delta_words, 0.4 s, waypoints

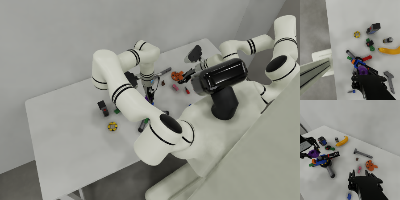R 173 884 727, -46 84 29, 54 0 84, 45. L -5 863 584, 3 100 2, -35 -1 94, 34. Camera 1035, 0 83 56, 100 0 0

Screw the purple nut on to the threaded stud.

R up 1 tipaway 0 open 1 L away 1 tipnear 1 tipleft 1 close 34
